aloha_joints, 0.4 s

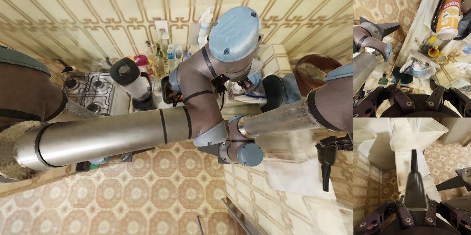R joints 0 -89 114 -109 -112 -75, 36 -825 258, -36 8 -93, 23 97 0, 63. L joints 12 -78 87 -136 -80 -12, 325 -277 461, 29 -55 -78, 88 47 0, 87. Camera 52 -18 833, 25 1 -97, 1 -100 -1
[0.214, -1.357, 1.510, -2.368, -1.399, -0.206, 0.99, -0.001, -1.554, 1.987, -1.906, -1.949, -1.313, 0.72]

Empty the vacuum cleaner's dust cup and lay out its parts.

[0.214, -1.357, 1.510, -2.368, -1.399, -0.206, 1.00, -0.007, -1.547, 1.999, -1.926, -1.951, -1.320, 0.26]
